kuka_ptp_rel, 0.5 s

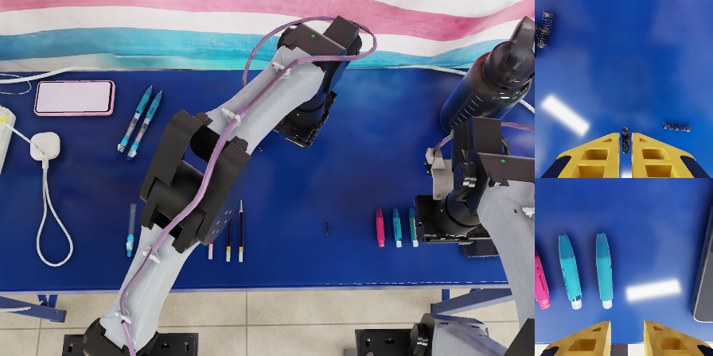R joints -7 74 43 -59 0 -6, 185 -251 54, -1 0 -100, -1 -100 0, 17. L joints -37 137 117 -70 0 -96, 370 -49 30, 0 0 -100, 86 -52 0, 3. Camera 1 25 847, 33 -2 -94, -2 -100 1

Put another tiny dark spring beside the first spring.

R: PTP_REL {A1 -0.38, A2 -0.11, A3 -0.11, A4 -0.06, A5 0.00, A6 -0.37}
R: GRIP(15.5)
L: PTP_REL {A1 -0.03, A2 0.12, A3 0.74, A4 -0.59, A5 0.00, A6 -0.06}
L: GRIP(0.0)
